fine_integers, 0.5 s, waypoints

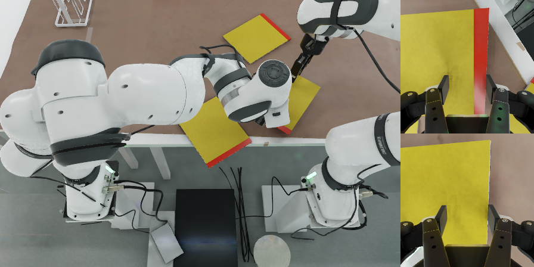R 322 -293 75, -24 20 -95, 76 -56 -31, 55. L 180 -198 57, 25 -16 -96, -77 57 -30, 55. Camera -319 8 926, 43 3 -90, 3 -100 -2
32194,-29313,7501,-25386,-12796,1835,5516,18049,-19802,5711,-13336,26509,-3913,5532

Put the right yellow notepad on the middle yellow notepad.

28409,-20249,7249,-22641,-16457,3375,5535,16169,-16253,7377,-16914,23248,-4665,5462
